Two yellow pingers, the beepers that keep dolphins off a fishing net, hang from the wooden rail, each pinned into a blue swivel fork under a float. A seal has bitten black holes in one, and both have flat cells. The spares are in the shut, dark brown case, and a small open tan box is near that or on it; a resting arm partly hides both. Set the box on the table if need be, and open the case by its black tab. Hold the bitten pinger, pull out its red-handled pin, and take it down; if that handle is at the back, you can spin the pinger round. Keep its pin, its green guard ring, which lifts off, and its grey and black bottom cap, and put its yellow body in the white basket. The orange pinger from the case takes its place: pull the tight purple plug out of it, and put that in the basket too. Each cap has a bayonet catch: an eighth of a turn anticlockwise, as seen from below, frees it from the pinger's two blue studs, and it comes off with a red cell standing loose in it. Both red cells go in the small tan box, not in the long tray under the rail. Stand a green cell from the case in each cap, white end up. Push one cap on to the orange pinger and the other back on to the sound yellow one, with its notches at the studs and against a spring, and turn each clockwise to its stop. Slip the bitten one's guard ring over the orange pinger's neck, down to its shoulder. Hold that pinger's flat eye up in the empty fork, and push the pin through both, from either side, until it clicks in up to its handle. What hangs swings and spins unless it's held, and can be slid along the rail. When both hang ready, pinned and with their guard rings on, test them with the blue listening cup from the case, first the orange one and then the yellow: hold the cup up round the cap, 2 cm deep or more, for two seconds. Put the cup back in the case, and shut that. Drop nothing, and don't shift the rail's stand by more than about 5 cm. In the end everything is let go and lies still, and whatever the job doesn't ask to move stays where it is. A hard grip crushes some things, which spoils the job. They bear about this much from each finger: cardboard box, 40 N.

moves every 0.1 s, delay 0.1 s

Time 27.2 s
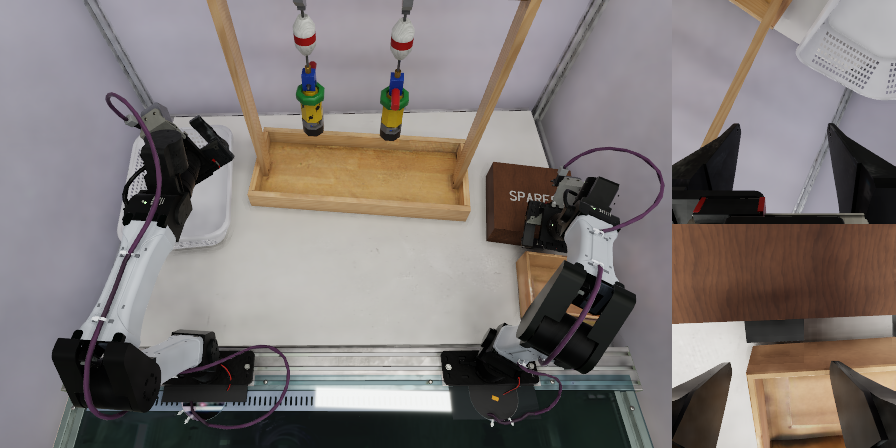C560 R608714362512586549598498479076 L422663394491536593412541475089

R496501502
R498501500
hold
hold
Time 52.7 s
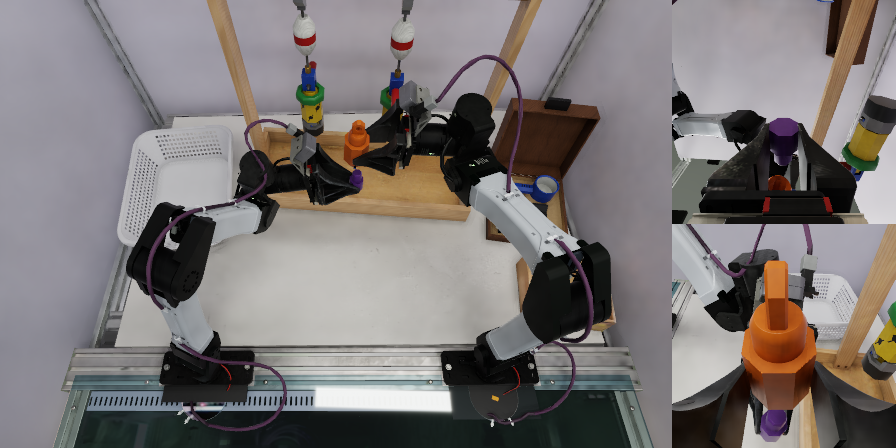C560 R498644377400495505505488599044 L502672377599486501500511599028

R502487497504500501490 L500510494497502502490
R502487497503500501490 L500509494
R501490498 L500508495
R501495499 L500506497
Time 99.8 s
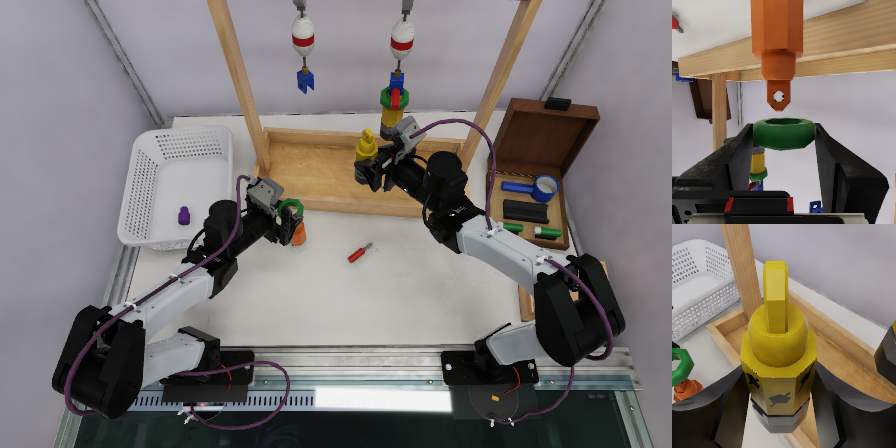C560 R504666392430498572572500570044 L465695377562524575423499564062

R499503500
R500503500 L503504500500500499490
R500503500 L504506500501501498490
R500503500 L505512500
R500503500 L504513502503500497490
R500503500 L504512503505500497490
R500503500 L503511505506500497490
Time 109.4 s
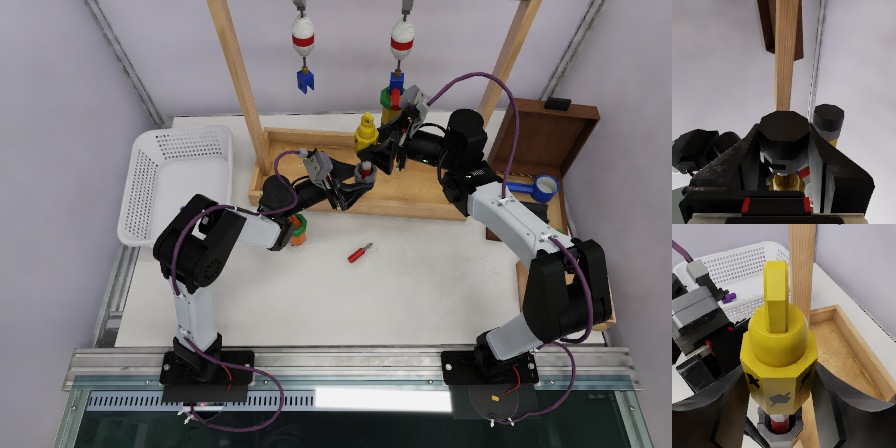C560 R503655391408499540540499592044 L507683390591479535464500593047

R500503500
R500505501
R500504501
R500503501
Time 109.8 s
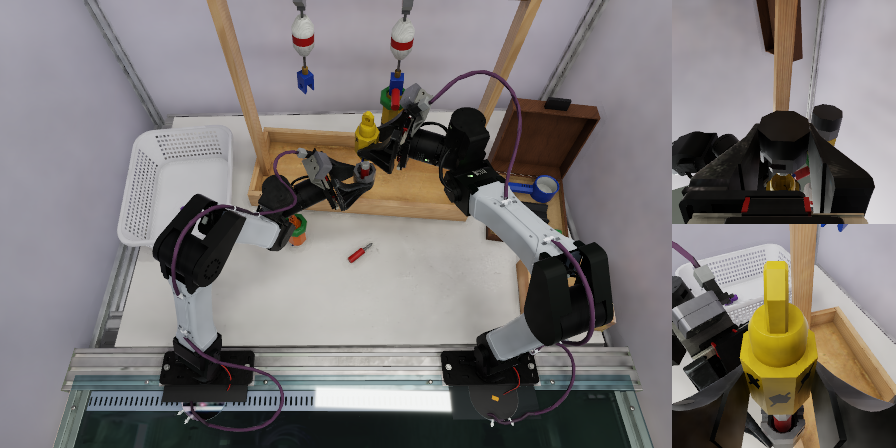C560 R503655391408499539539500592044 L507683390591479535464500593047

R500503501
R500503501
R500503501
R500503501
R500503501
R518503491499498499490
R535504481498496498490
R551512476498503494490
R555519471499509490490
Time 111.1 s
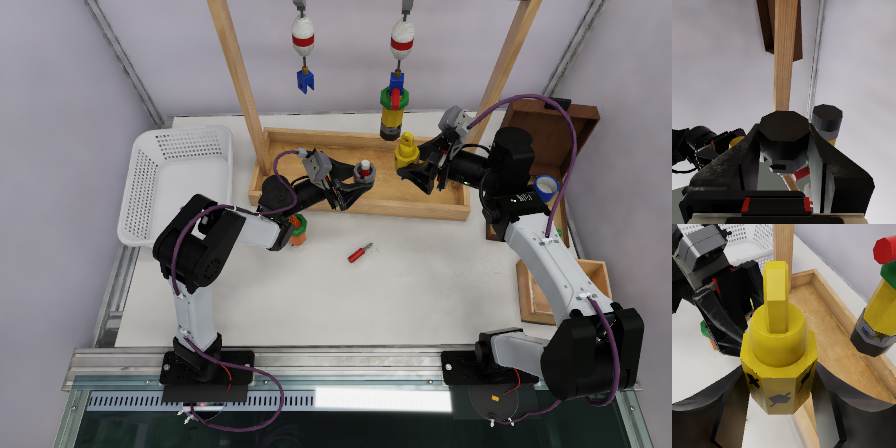C560 R525661377417513554552489584044 L507683390591479535464500593047

R540579459498508449490
R542579456496502445490
R544577453492493440490
R546574450490486437490
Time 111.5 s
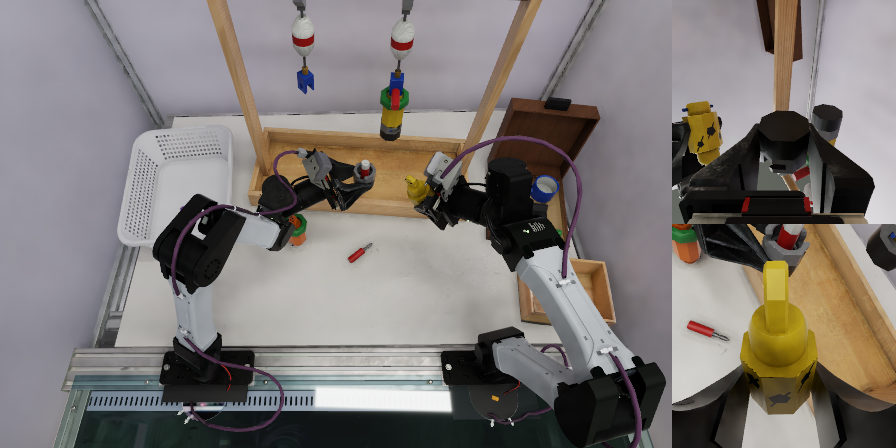C560 R534678366434547558548466581044 L507683390591479535464500593047

R546565449486475434490
R546554451483467433490
R541548459479461436490
R537546464475458440490
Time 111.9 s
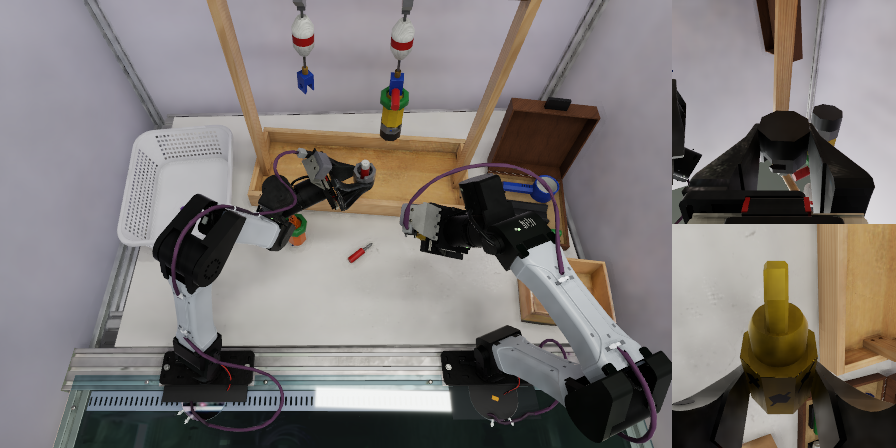C560 R542694353461585535504463593044 L507683390591479535464500593047

R528549473477464452490
R519547480482469464490
R512546488489480478490
R508551491493487486490
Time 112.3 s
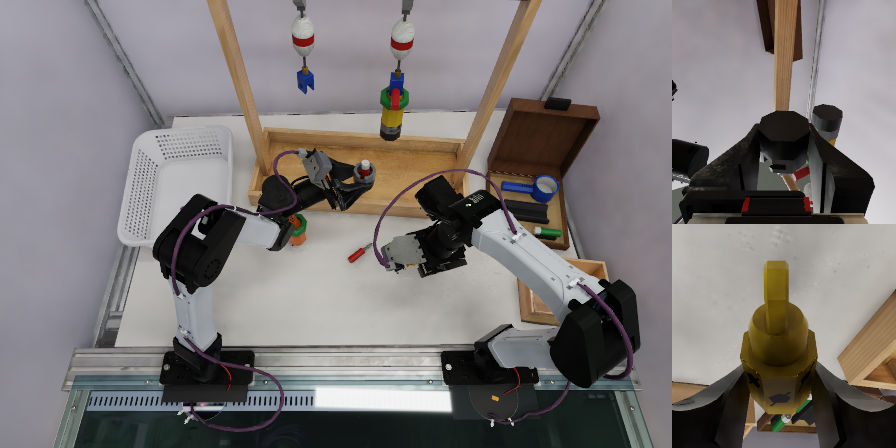C560 R545708349489599509466487593044 L507683390591479535464500593047

R509551491494493491490
R508546492496495493490
R506536493497496495490
R506532493497496495490
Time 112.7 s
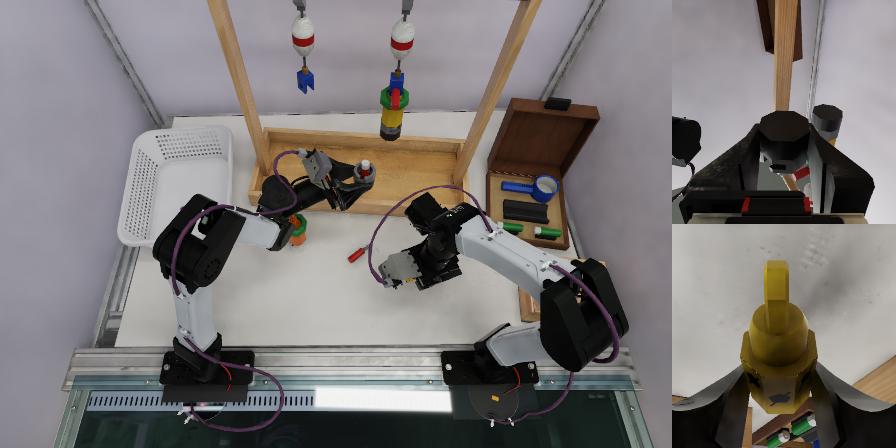C560 R547721348493600505463493593044 L507683390591479535464500593047

R508527490496496494490
R510526486494496493490
R511520485494496493490
R510514486495496494490
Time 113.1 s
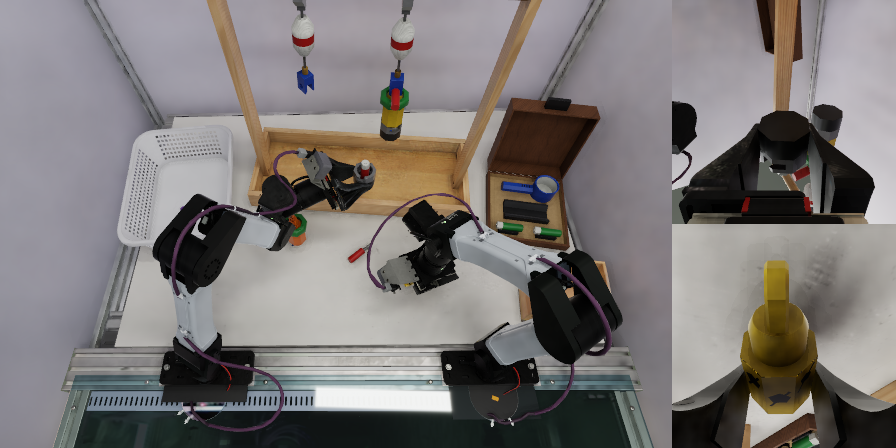C560 R547727348494600505463493593044 L507683390591479535464500593047

R510510487495496494490
R510508487495496494490
R511508486495496494490
R511508485495496494490
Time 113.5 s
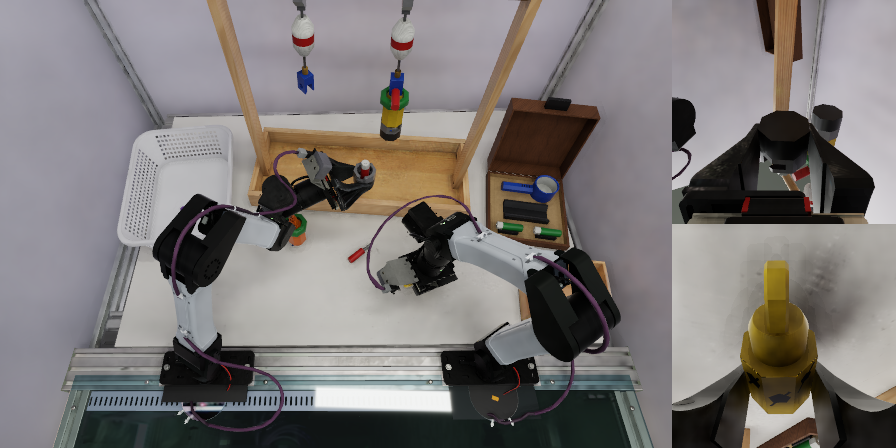C560 R547728348494600505463493592044 L507683390591479535464500593047

R510507486495497494490
R507504490496498496490
R505502494497499497490
R504501495
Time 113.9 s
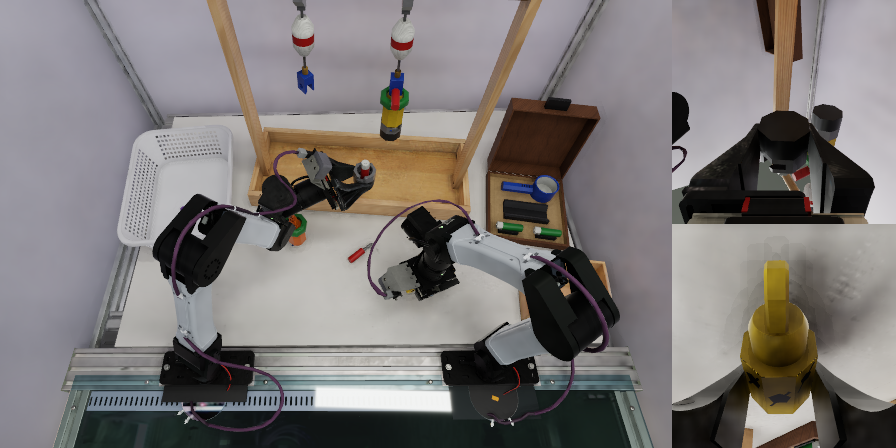C560 R548730346497600502460497591044 L507683390591479535464500593047

R503500496
R502500497
hold
hold
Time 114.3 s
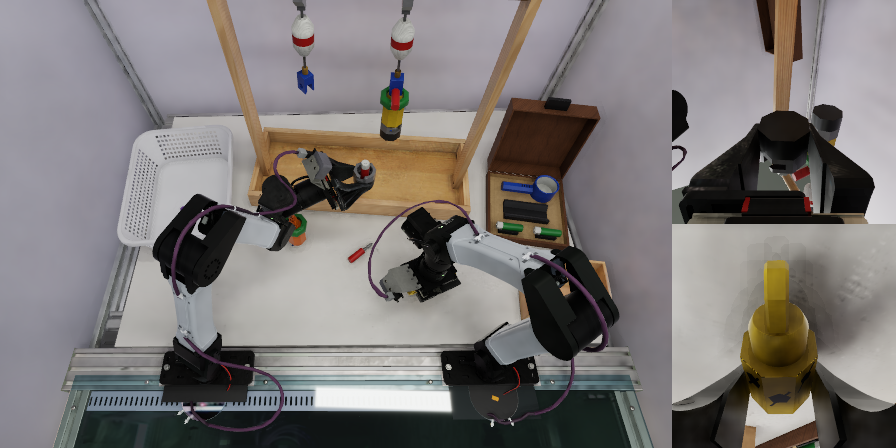C560 R549730345498600501460499591044 L507683390591479535464500593047

hold
hold
R499500501500500500522
R499500501500500500522
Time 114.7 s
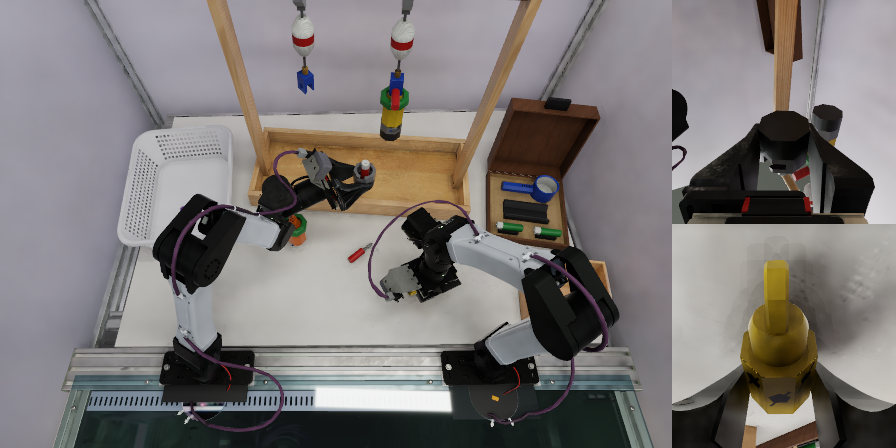C560 R549730345498600501460499591046 L507683390591479535464500593047

R500500501500500500520
hold
hold
hold
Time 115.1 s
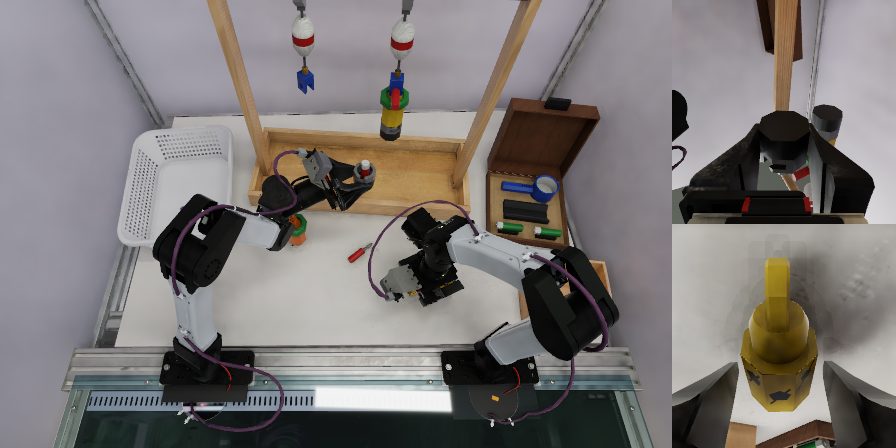C560 R549730345499600501460499591065 L507683390591479535464500593047

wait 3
R504485495498500499500
R508471490496501498500
R505458493497502499500 L505492499498501502490
R499449499501502502500 L509486499495503503490
R489447509508510513474 L512471499497503502490
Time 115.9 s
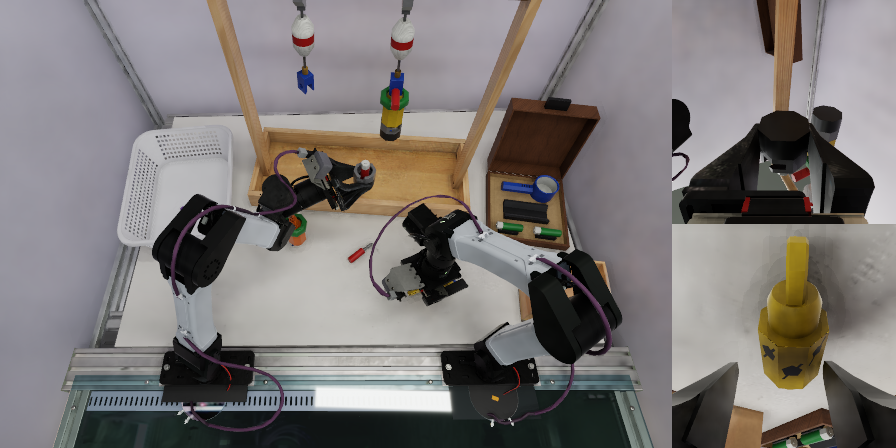C560 R550721344500600498459502591065 L507683390592482536464503593047

R482448515513518522474 L513456501500504500490
R475444525521529538482 L512461500503503499490
R468439533527537551500 L509473499503502498490
R463433539527538560500 L506489500
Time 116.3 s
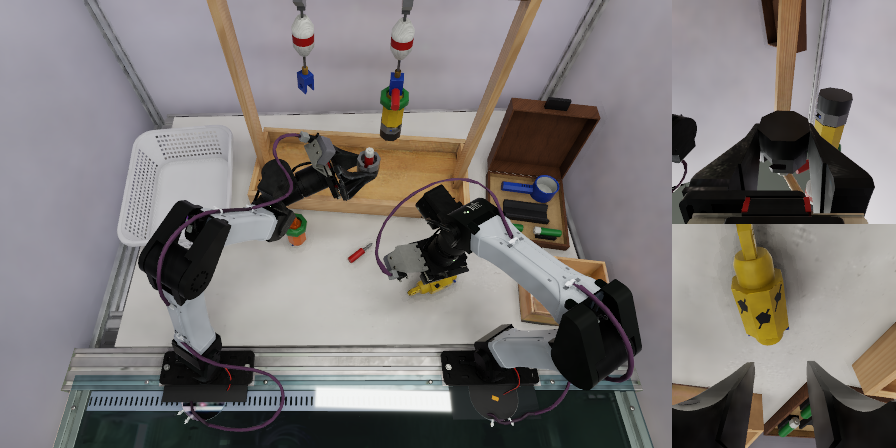C560 R547706349479596518481478596040 L509672390592480533466501594047

R458429543526536566500 L505497501
R459433540519527564500 L505497502
R460433539515520562500 L505496502
R461429537512512558500 L505496502
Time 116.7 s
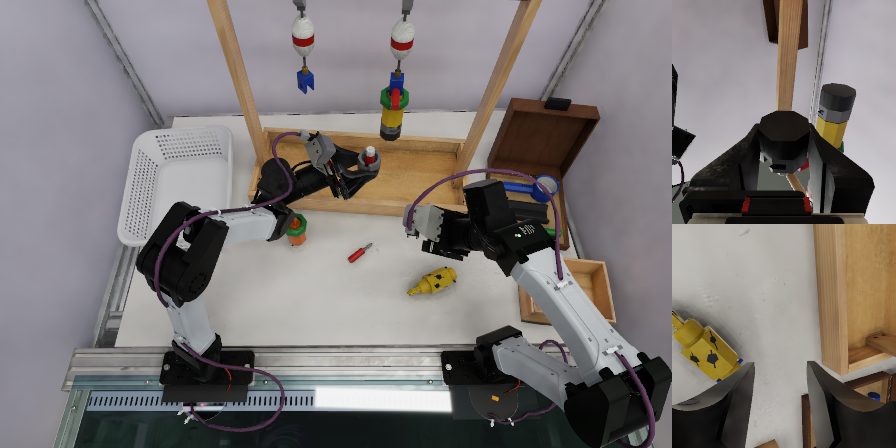C560 R540690359446567551532460586040 L509672389592480533466501594047

R463426535510507555500 L505496502
R465424532508500551500 L504496502
R467424529506495548500 L504497502
R470427528504489543500 L502501501
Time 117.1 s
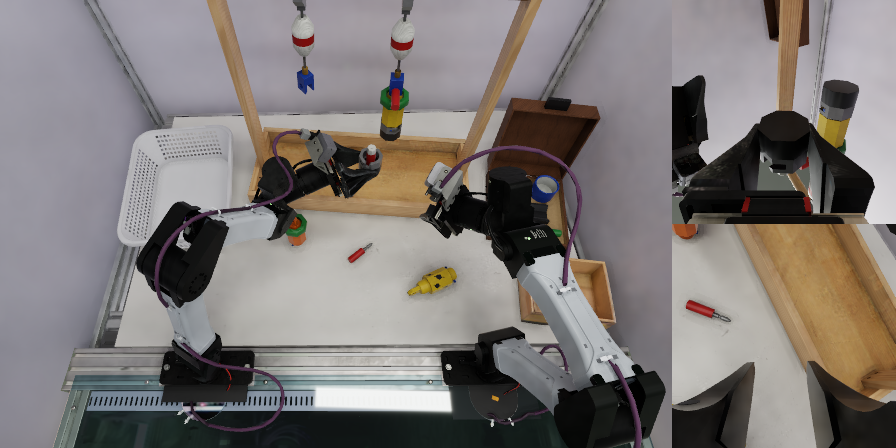C560 R533674369428535560555476580040 L510670390592479533467500594047

R472428526503485539500 L501504501
R474428526504483533500 L501505501
R476427525506483528500 L501505501
R474433523510485521500 L500503501
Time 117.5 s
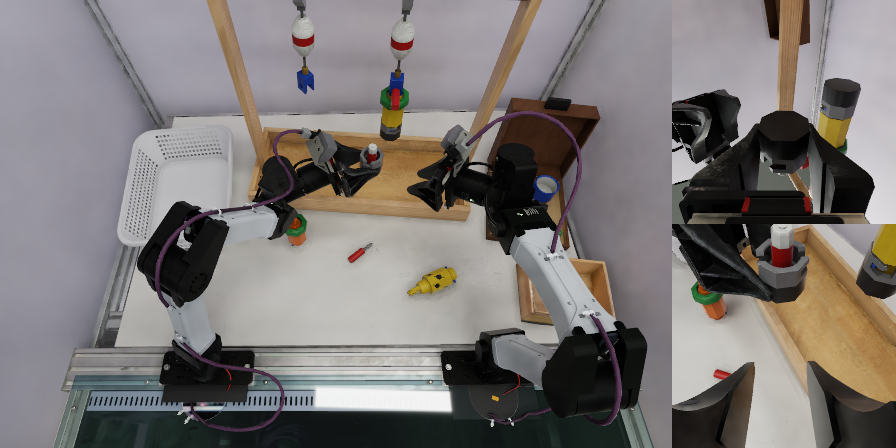C560 R527664379416514552552500585040 L510670390592479533467501594047

R472446522510488515500
R469463520509493510500
R465474518509495506500
R466480513509497505500
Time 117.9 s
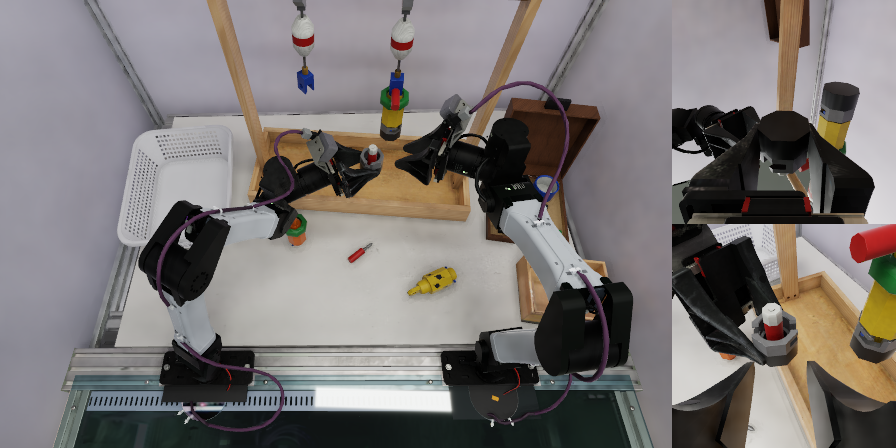C560 R518659386410505544544505590040 L510671390592480533467501594047

R471481514510500504500
R478484513510501504500
R481484511510501504500
R485487510509501504500
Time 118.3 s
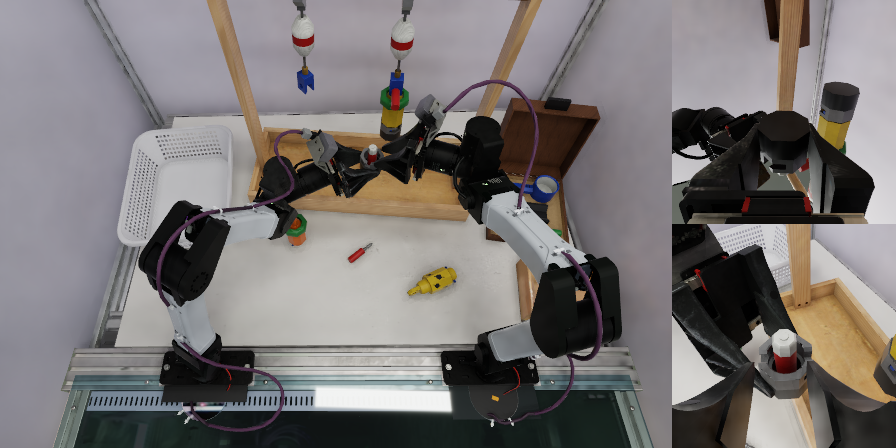C560 R510662389409505542542504591040 L510671390592480533467501594047

R486491508507500504500
R490491506506500504500
R494490504505501503500
R497489502504501503500 L500497500
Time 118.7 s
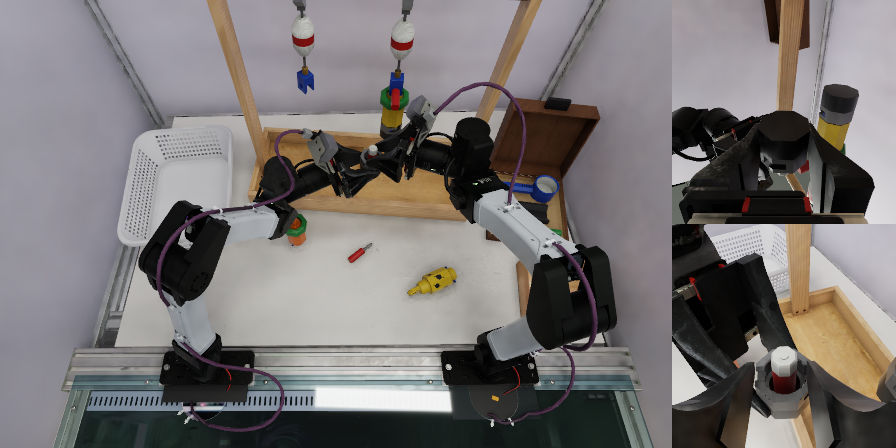C560 R508662390409503541542502591040 L510672390592480533467502594047

R497489501504501503500 L500497500
R498489501503501503500 L500497500
R498489501503501503500 L500498500
R498489501503500503500 L500498500
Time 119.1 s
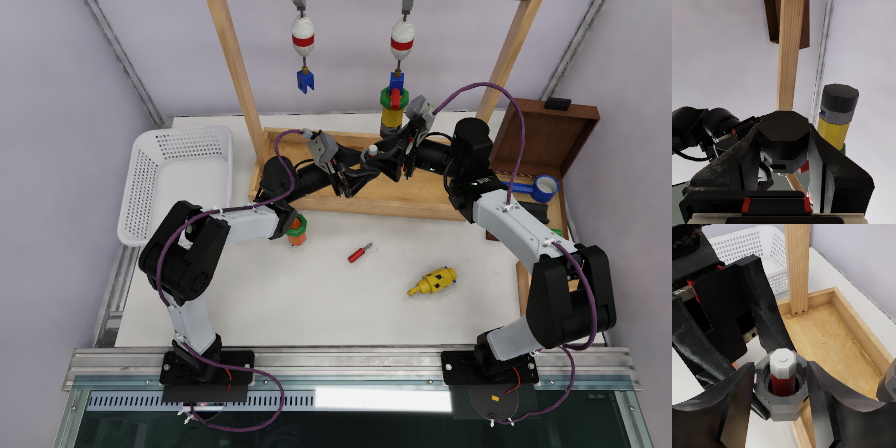C560 R507662390409502542542502591040 L510671390592480533467501594047

R499491501503500502500
R499493500503500501500
R499495500
R500497500
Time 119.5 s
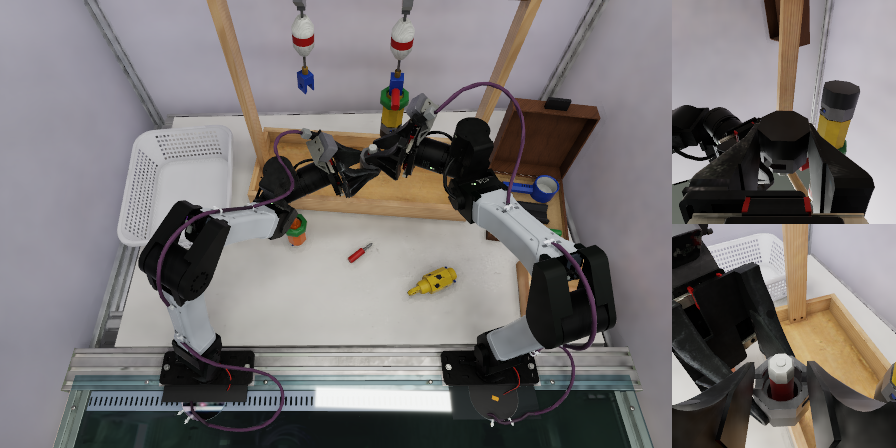C560 R507660391409500542542501591040 L510671390592479533467501594047

R500498500
hold
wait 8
R501498500500500500467
R501498500500500500467
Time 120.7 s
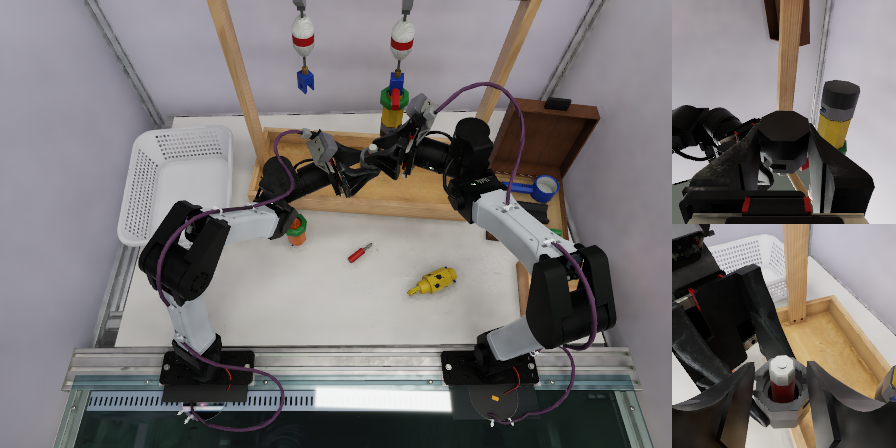C560 R507660391409500542542500591030 L510670390592479533467500594047

R500498500500500500477
R500499499500499500489
R500499499500499500489
R500499499500499500489
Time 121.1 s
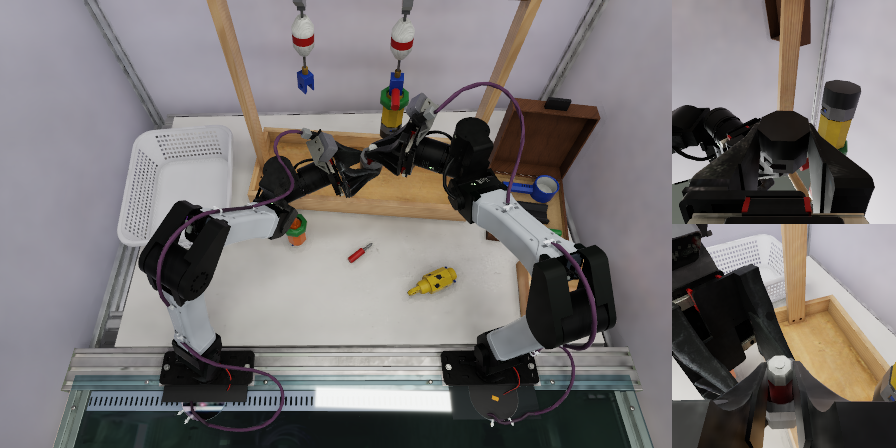C560 R507660391410500543543500590018 L510670390592479532467500594047

hold
hold
R501492499498500500490
R501484498496500499490
R501474498497500499490
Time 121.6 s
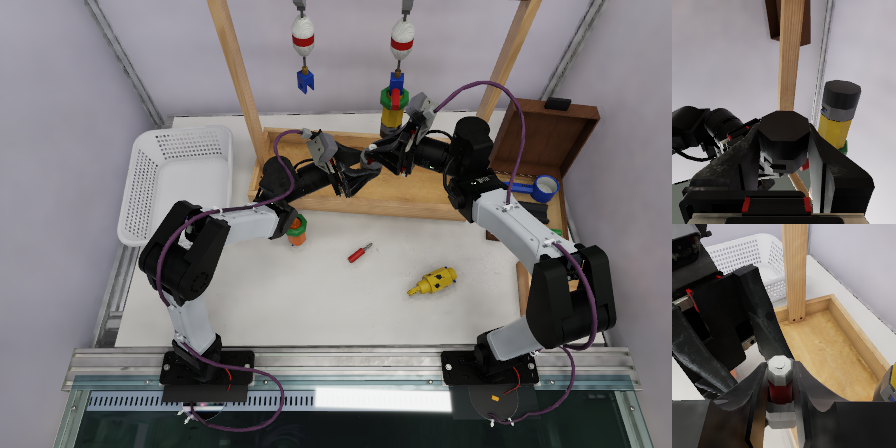C560 R507658391410501543543501590018 L510670390592479532467500594047

R502468498
R502465497499500500490
R503464496500500500490
R502475496501500501490
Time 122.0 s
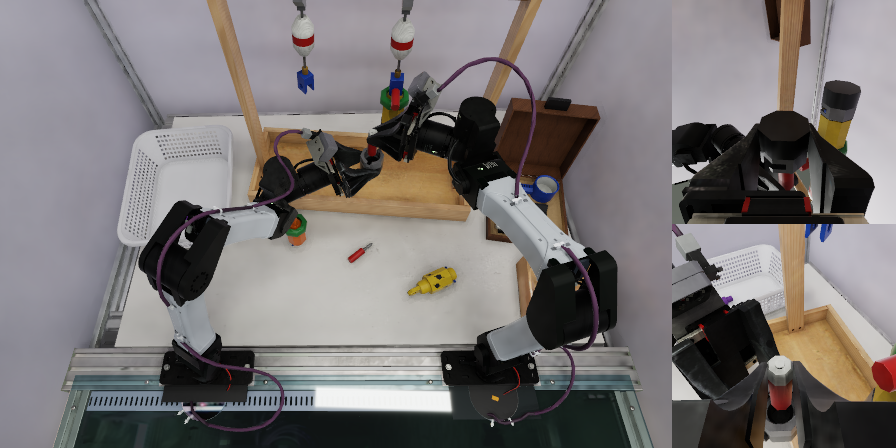C560 R507647392410500543543501590018 L510671390592479532467501594047

R502486496
R519499488498501499490
R537504481495503497490
R558516473493512494490
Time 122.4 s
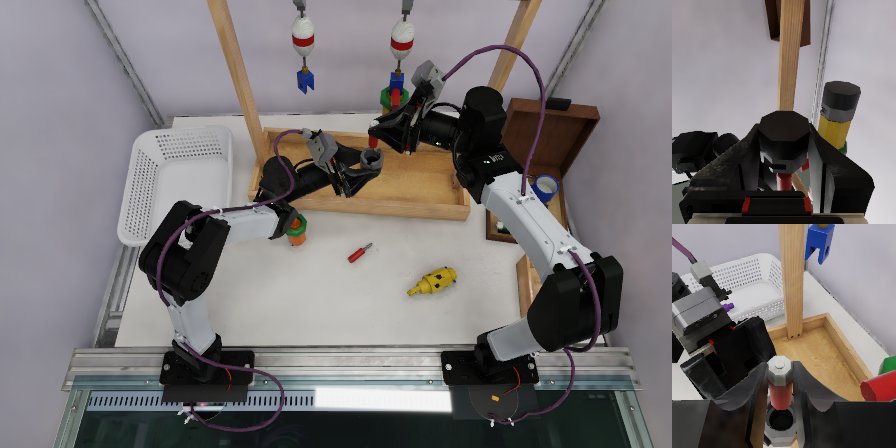C560 R510643390410500544544501590018 L510671390592479532467501594047

R570531469492521490490
R571549465490526487490
R571558469488529486490
R573565473487532485490
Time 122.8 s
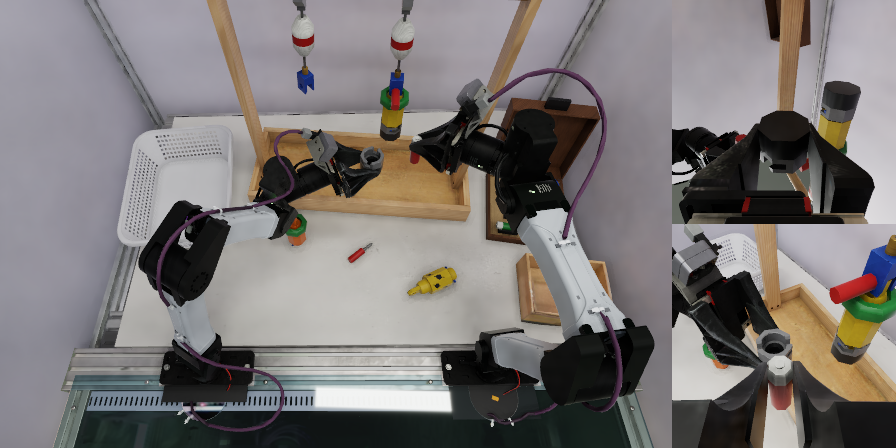C560 R531646378422508562562498578018 L510671390592479532467501594047

R574567475486533484490
R574567473485533483490
R575566471484534483490
R575565470481534483490
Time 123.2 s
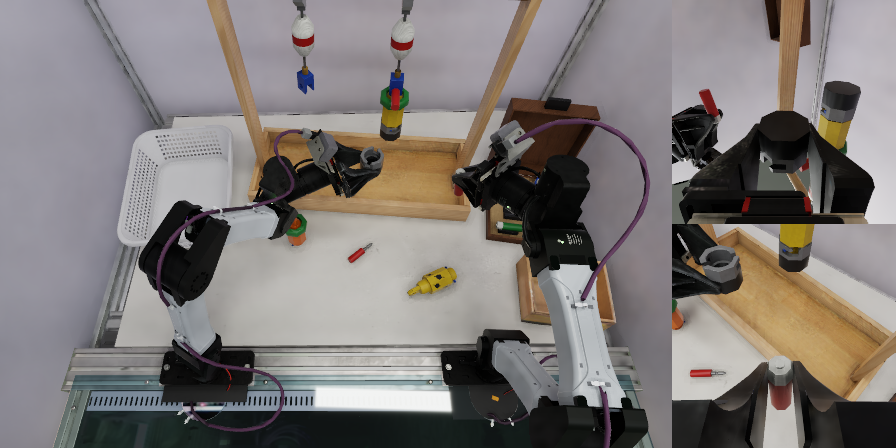C560 R553658369449522583584493553018 L510671390592479532467501594047

R575566468479534484490
R574566467474533485490
R574568465469532487490
R572567462463530490490
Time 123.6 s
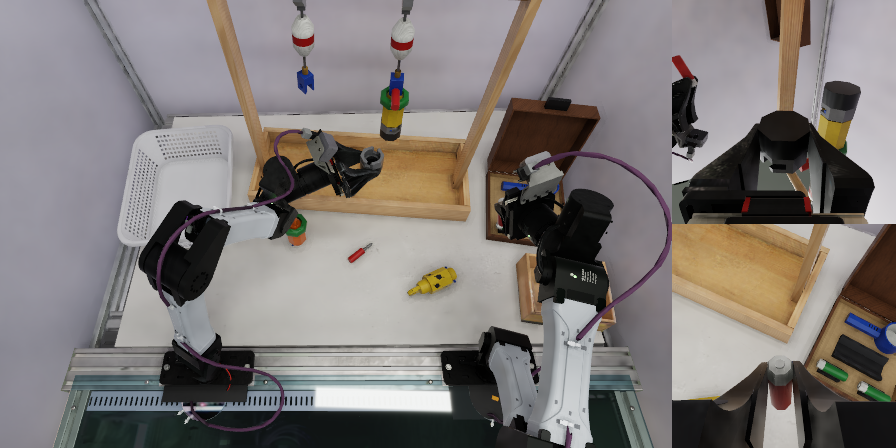C560 R575670360486540590597486522018 L510671390592479532467501594047

R571564459459529493490
R570558459453526499490
R568550459451523502490
R568545462452519507490
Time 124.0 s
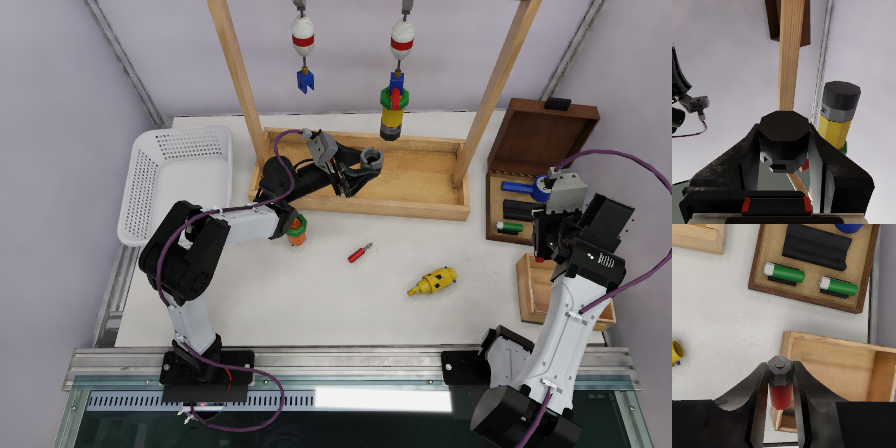C560 R598686350512573567599488496018 L510671390592479532467501594047

R566544463453515510490
R557547471464511510490
R548549480473507508490
R529555488485503504490
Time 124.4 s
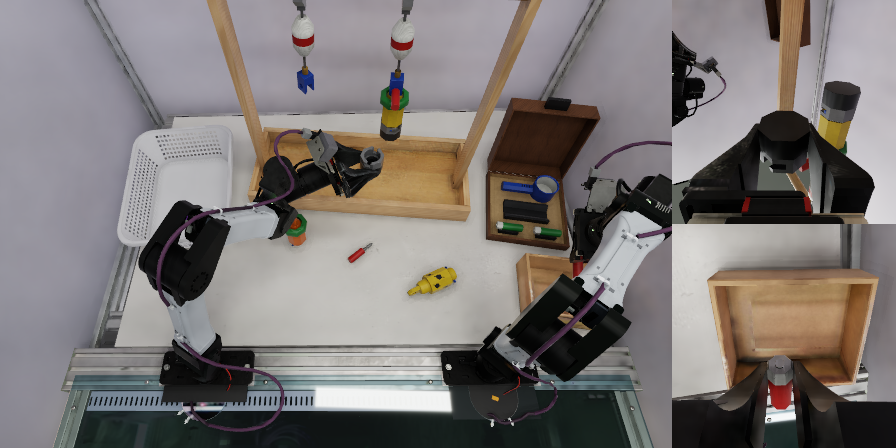C560 R618700343509595531599496483018 L510671390592479532467501594047

R519559496493501501490
R510559498497500499490
R502561495497500501490
R498554492496501502490
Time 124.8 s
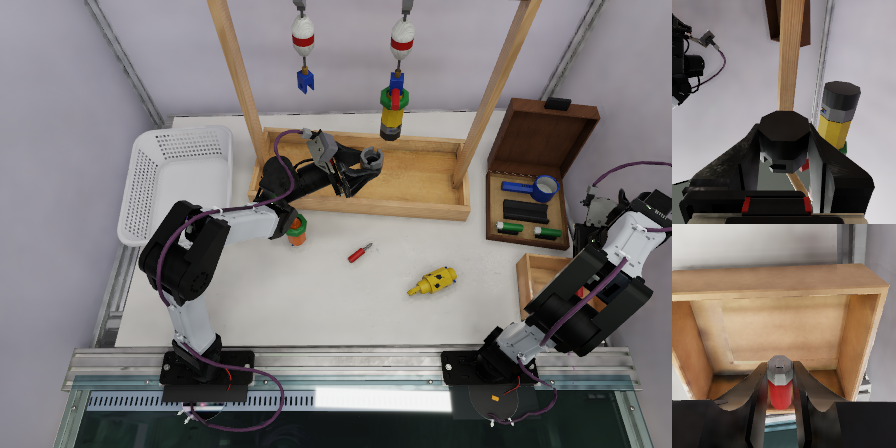C560 R622716342507596525598497483018 L510671390592479532467501594047

R494548489495501504490
R495533489496501503490
R496522490496501503490
R496515491497501502490
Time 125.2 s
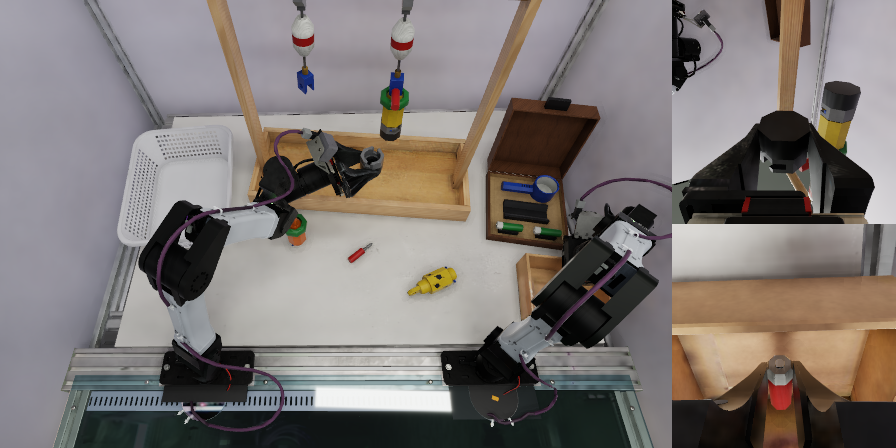C560 R622724342506597524598498483018 L510671390592479532467501594047

R495513491497500502490
R494513490496500503490
R493513489496500503490
R493512489496500503490
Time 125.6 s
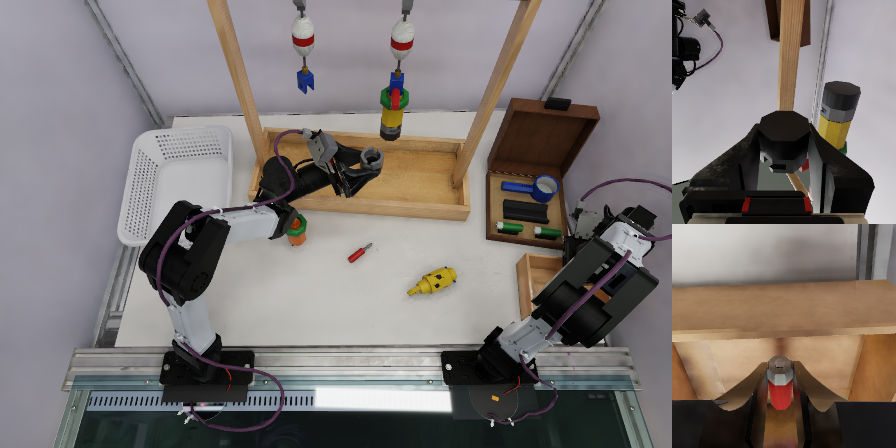C560 R622726342506597524598498483018 L510671390592479532467501594047

R495508492497500502490
R498504497
hold
hold
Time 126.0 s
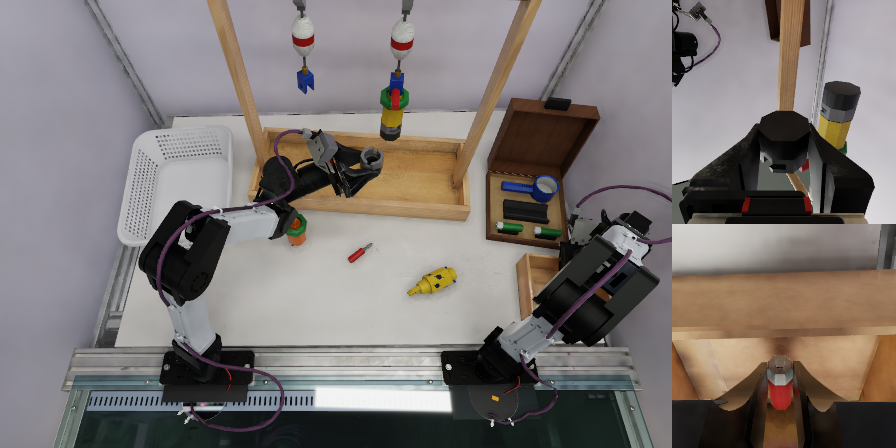C560 R620728340505598521598499483018 L510671390592479532467501594047

hold
hold
R500499500500500500523
R500499500500500500523
R500499500500500500520
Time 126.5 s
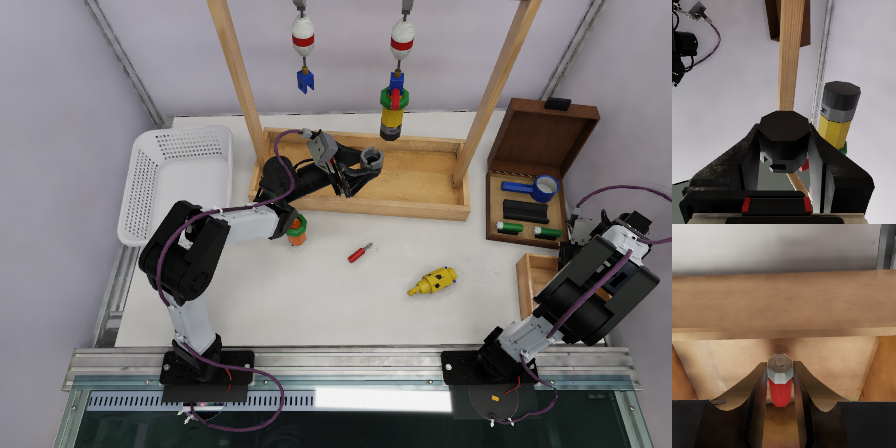C560 R620728339505598521598499483038 L510671390592479532467501594047

hold
hold
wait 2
R493481495497500503500
R486463489495500506500
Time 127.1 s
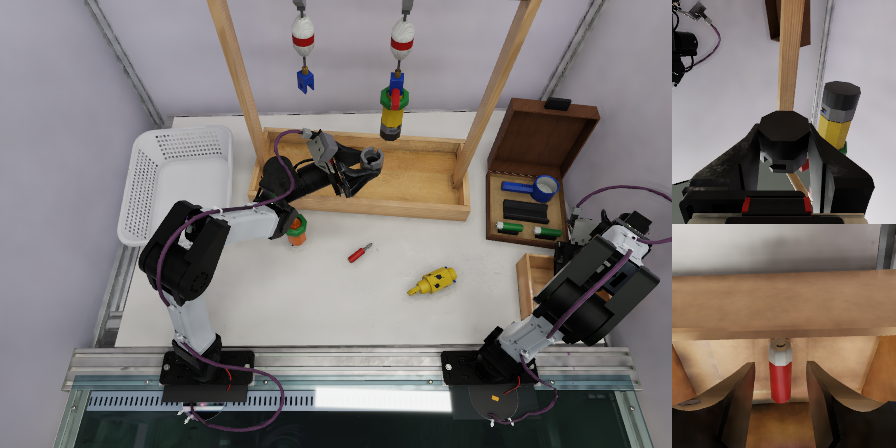C560 R620728339504598521598499483040 L510671390592479532467501594047

R489446492496497504500
R493435497499495501500
R488445510499479499500
R480458521498465500500
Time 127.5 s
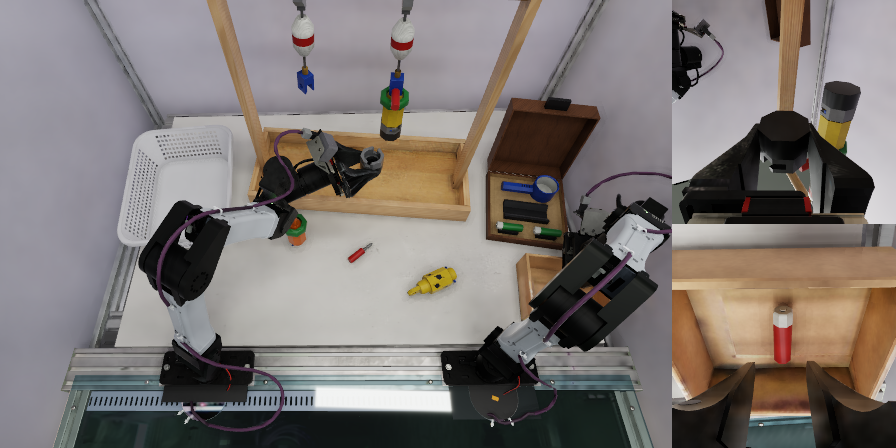C560 R621712340503598520599499486040 L510671390592479532467501594047

R467476536496447501500
R461487545495437501500
R458495549494434502500
R457496550496434502500
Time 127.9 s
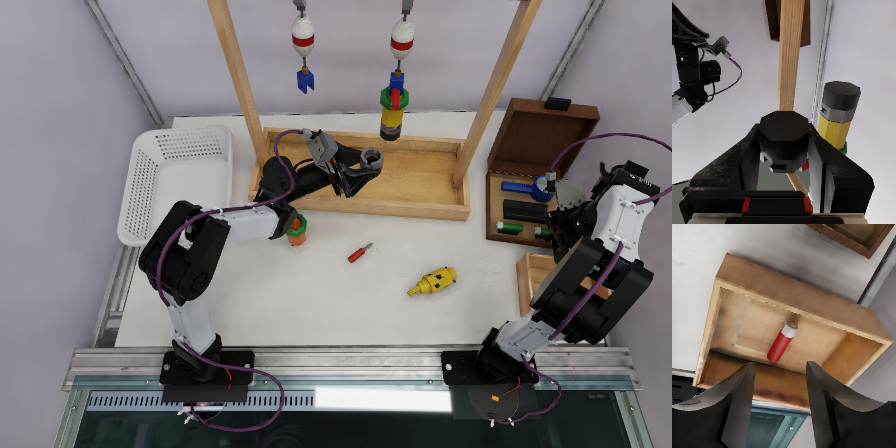C560 R611707354495599516591498542040 L510671390592479532467501594047

R458494550498437503500
R458492550499438503500
R460493550501444503500
R462496549502449503500
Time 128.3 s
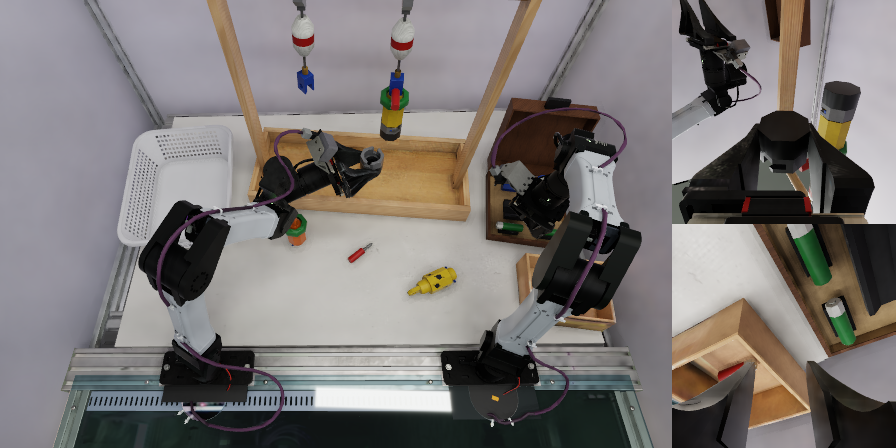C560 R600705372489599509550498587040 L510671390592479532467501594047

R469507540503463503500
R475516532504474503500
R482529514500486504500
R486536503498493504500
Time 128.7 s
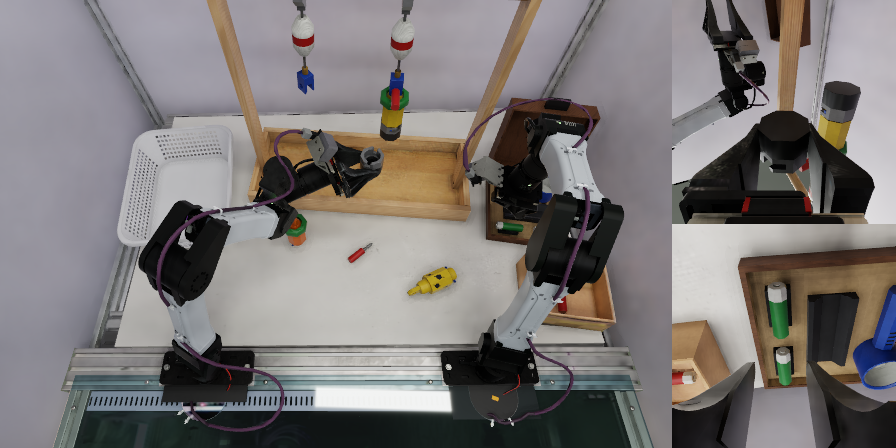C560 R594709382487599507521496598040 L510671390592479532467501594047

R489531497497497504500
R490520497498498504500
R491507503501498503500
R491502503501498503500
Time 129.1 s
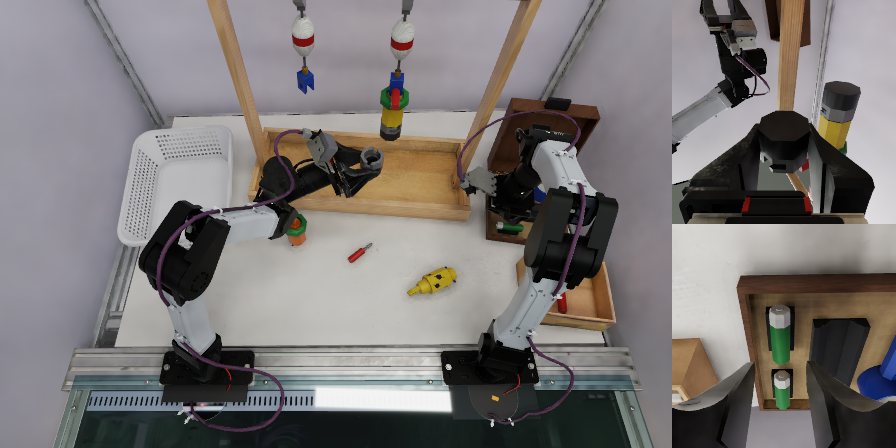C560 R594716382486599505520498598040 L510671390592479532467501594047

R490502500500498503500
R490502499499499504500
R491502498499499503500
R493502498499499503500
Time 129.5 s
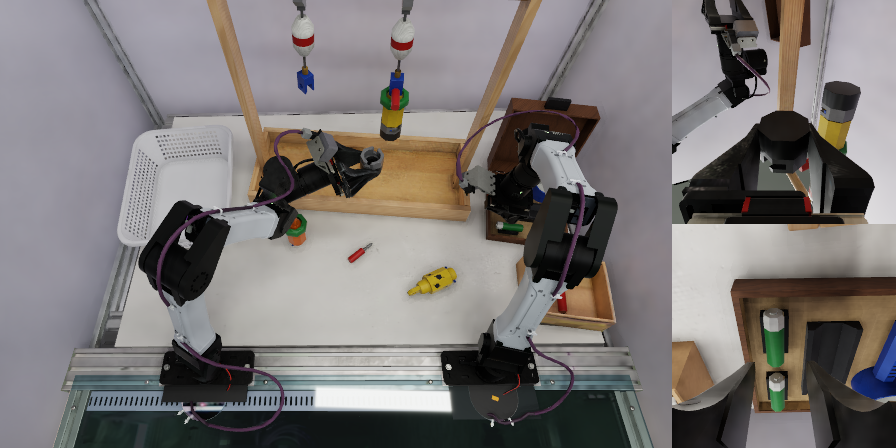C560 R593716382485599505519498598040 L510671390592479532467501594047

R496502497
R498501498
R499500498
hold
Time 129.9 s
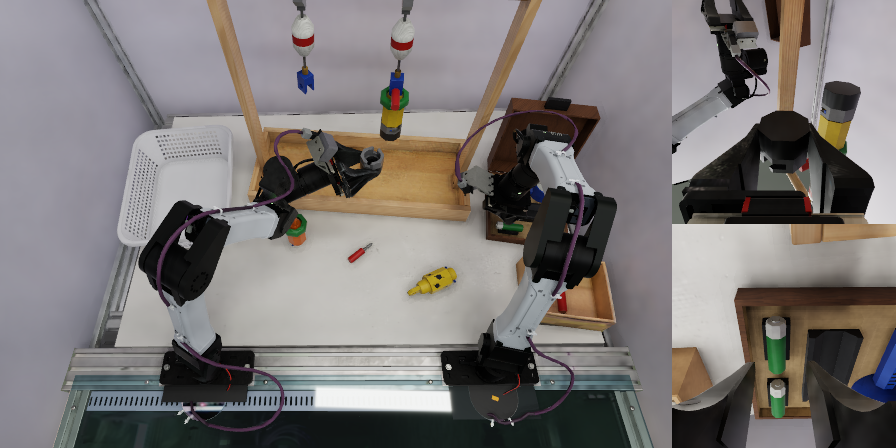C560 R591716382483598505518498598040 L510671390592479532467501594047

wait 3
R504510501501501500500
R507520504502501499500
R503530501501501500500
R500534501500500500500
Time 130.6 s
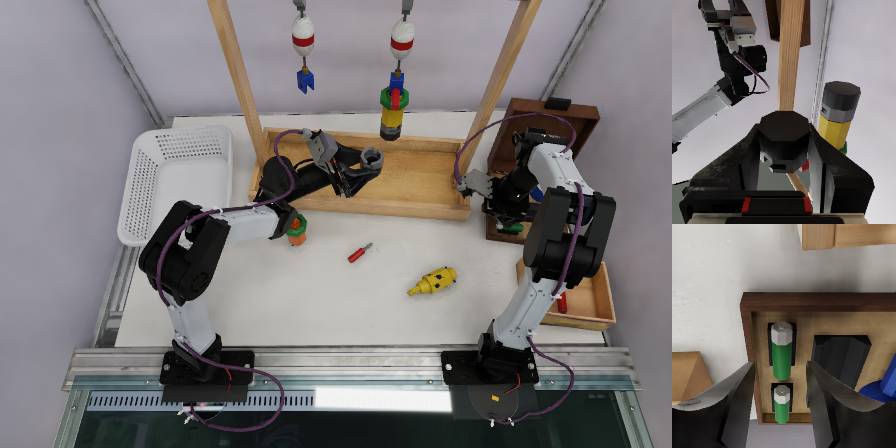C560 R591721380483598503518501598040 L510671390592479532467501594046

R500523504
R502512508503501499500
R502503510504501499500
R502502509504501499500
